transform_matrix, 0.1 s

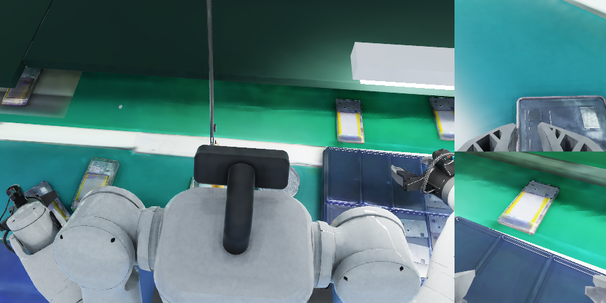R 364 -407 145, 76 31 -57, 39 -92 2, 79. L 229 565 35, 55 55 -63, 71 -71 0, 14. Camera -246 -12 1044, 56 5 -83, 10 -100 0
right matrix: 0.517 0.389 0.762 0.364 0.232 -0.921 0.312 -0.407 0.824 0.015 -0.567 0.145; gripper: 0.079
left matrix: 0.446 0.706 0.551 0.229 0.446 -0.709 0.547 0.565 0.776 0.001 -0.630 0.035; gripper: 0.014

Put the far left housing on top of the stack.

left matrix: 0.445 0.725 0.525 0.221 0.462 -0.689 0.559 0.570 0.767 -0.006 -0.641 0.029
